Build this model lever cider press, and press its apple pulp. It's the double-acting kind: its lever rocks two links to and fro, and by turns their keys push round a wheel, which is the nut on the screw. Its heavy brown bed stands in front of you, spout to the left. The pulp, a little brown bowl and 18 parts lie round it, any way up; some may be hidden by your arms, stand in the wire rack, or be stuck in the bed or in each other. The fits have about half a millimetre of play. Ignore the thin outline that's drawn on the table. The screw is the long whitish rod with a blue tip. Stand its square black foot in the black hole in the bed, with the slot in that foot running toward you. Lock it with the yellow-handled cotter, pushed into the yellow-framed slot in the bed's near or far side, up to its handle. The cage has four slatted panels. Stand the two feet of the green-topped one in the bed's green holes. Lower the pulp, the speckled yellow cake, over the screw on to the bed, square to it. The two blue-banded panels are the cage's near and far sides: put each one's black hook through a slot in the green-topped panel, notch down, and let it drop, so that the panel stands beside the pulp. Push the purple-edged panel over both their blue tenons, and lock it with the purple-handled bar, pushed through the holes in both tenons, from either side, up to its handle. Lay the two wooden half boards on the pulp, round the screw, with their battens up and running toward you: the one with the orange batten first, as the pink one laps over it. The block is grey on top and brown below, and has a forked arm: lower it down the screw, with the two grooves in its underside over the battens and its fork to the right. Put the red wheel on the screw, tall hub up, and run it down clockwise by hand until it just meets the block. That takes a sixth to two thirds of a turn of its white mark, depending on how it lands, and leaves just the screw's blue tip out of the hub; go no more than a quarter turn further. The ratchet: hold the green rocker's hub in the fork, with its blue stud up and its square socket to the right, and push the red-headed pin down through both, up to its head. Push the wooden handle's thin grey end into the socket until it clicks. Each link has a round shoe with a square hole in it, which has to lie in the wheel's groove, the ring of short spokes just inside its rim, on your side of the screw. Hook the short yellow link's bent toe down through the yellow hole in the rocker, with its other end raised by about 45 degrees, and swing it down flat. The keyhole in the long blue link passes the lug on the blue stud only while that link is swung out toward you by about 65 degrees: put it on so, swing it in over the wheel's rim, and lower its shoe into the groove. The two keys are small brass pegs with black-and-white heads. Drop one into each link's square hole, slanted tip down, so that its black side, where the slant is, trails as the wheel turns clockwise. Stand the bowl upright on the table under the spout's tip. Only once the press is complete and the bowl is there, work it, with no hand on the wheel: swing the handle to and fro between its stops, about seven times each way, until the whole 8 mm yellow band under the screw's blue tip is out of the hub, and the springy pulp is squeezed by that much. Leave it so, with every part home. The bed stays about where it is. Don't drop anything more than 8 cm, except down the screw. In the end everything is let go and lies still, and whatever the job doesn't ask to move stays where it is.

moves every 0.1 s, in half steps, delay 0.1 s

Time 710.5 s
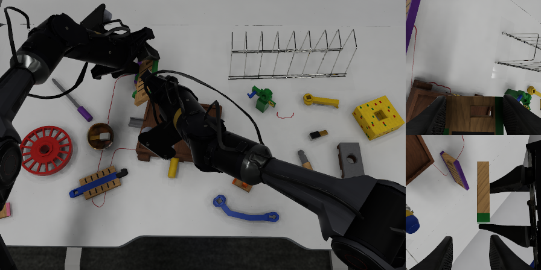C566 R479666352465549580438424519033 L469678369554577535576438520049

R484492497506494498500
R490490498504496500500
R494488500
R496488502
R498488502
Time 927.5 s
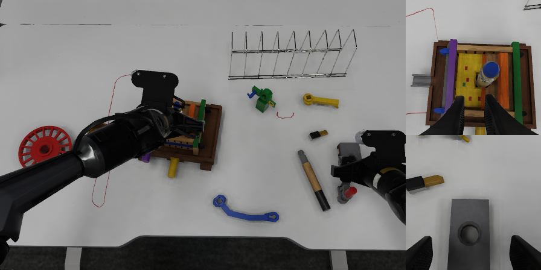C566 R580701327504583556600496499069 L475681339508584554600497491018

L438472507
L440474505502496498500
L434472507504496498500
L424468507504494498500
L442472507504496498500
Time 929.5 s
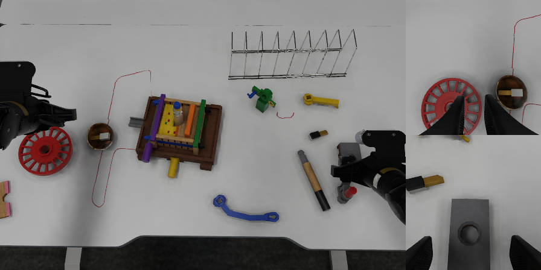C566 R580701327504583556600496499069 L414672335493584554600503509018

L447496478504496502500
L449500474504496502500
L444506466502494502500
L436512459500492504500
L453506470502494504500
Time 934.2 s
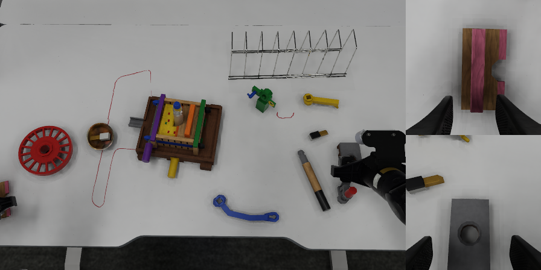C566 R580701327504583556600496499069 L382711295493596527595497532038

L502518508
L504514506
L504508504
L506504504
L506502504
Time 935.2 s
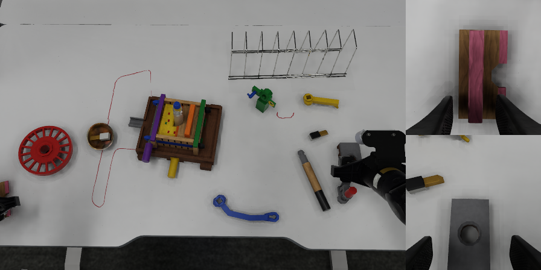C566 R580701327504583556600496499069 L382714296494596528595497531038

hold
hold
L500500500500500500462
L500500500500500500462
L500500500500500500478
L500500500500500500489
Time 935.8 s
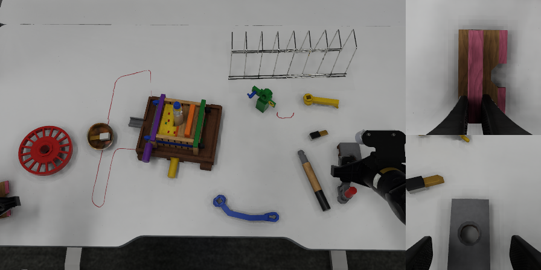C566 R580701327504583556600496499069 L382714296494596527595497531012

L500500500500500500489
L500500500500500500489
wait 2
L500476500
L500454502
L507438530500506502490
L515432555500512502490
L521442573502514502490
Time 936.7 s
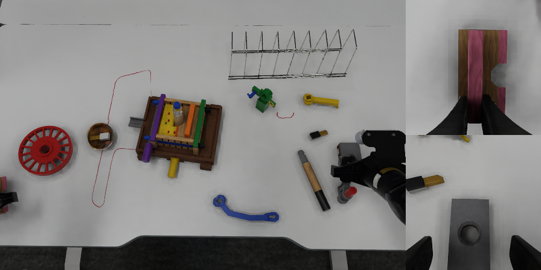C566 R580701327504583556600496499069 L383708299494596527596498529012

L525452575502514502490
L528458577504514504490
L518470551502510502490
L524476549500508502490
L535474554500510502490
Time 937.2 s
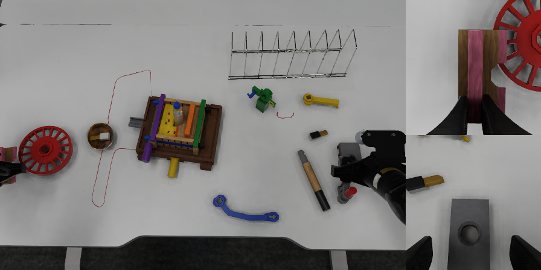C566 R580701327504583556600496499069 L389700314496595530598498519012

L543470564500512502490
L528476547500508502490
L532478545500506504490
L542476548500508504490
L553472558500510504490
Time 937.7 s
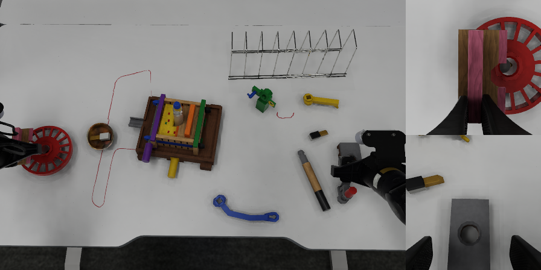C566 R580701327504583556600496499069 L396697323497595530599499512012

L534478540500506504490
L540480536500504504490
L550480540500506504490
L562476547500508504490
L542480536502506504490
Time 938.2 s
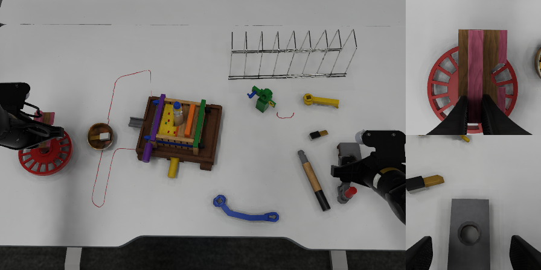C566 R580701327504583556600496499069 L407694332497595530600501506012

L543482530502504504490
L553482532500504504490
L568478537500506506490
L547482528502504504490
L549484524502504506490
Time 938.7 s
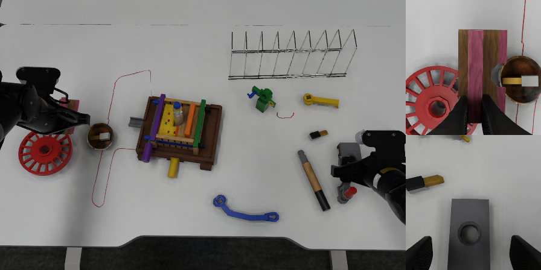C566 R580701327504583556600496499069 L419692339497595530600503501012

L559484521502504506490
L573482525502504506490
L549484520504502504490
L549486516504502506490
L561486515504502506490
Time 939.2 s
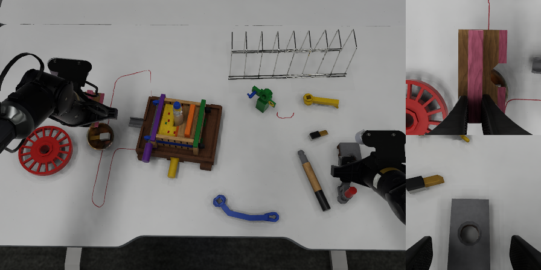C566 R580701327504583556600496499069 L432691343496595530600505497012

L577484517504504506490
L553484514504502506490
L550486508504502506490
L560488505506502506490
L576488503506502506490
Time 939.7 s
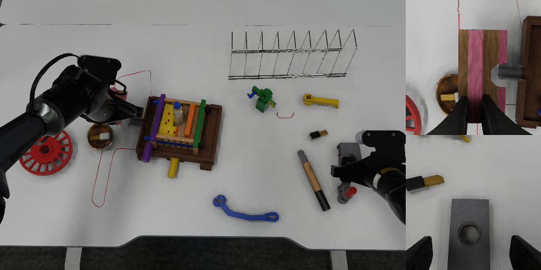C566 R580701327504583556600496499069 L445690344494595532599508494012

L552486506506500504490
L552486502508500506490
L554486500508502506490
L558488497508502506490
L552486498508502504490
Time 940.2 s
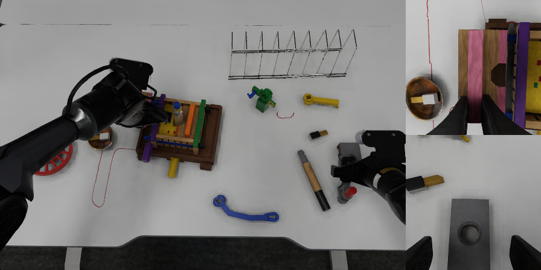C566 R580701327504583556600496499069 L458691343492594534599512491012

L530486503506498504490
L522486503506498504490
L520486503506498504490
L520486501506500502490
L518486503506500502490
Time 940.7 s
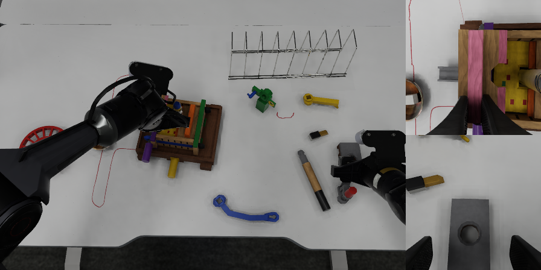C566 R580701327504583556600496499069 L467691342492593537599513490012

L516486503506498502490
L514486503506498502490
L514486503506498502490
L514486505506500502490
L508486506
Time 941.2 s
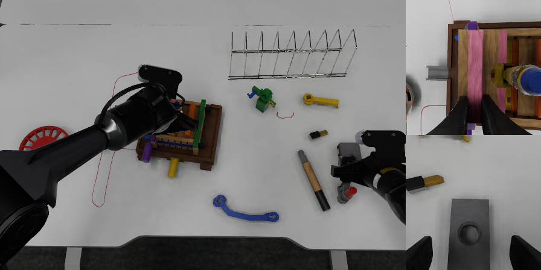C566 R580701327504583556600496499069 L470691341492592538599513489012

L502486508
L498484508
L498486510
L498486510
L498486510
L498488506
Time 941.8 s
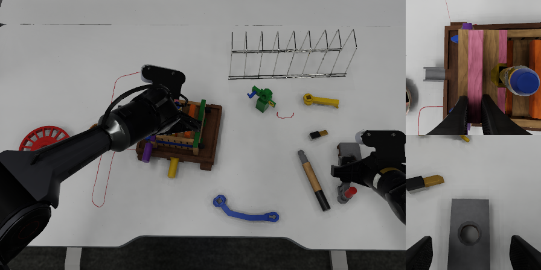C566 R580701327504583556600496499069 L471690341492592539598514489012

L498492504
L498494502
L500496500
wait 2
L502502496500498502490
L504506492
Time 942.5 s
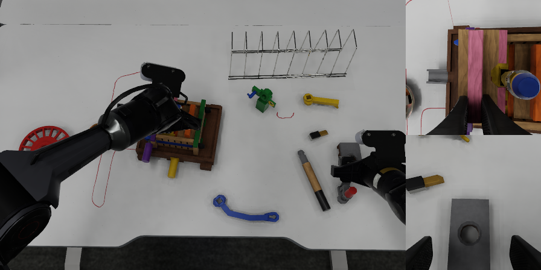C566 R580701327504583556600496499069 L471690341491591540598515490012

L504508492498498502490
L502514494
L500518496
L500516498
L498516496
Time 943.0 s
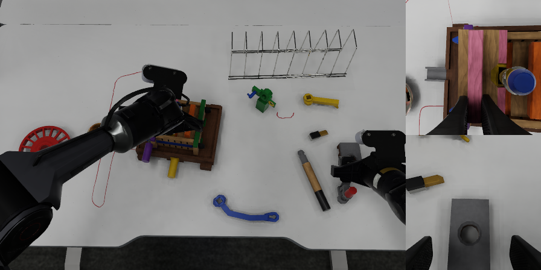C566 R580701327504583556600496499069 L471690341490591540598515491012

L498514496
L498512496
L498512496
L498512496
L498510496
L498508496
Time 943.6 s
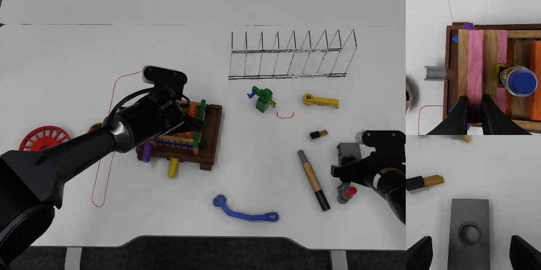C566 R580701327504583556600496499069 L471691340489591539598516491012

L498504498
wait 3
L502502502
L502506502
L502508502
L502508502
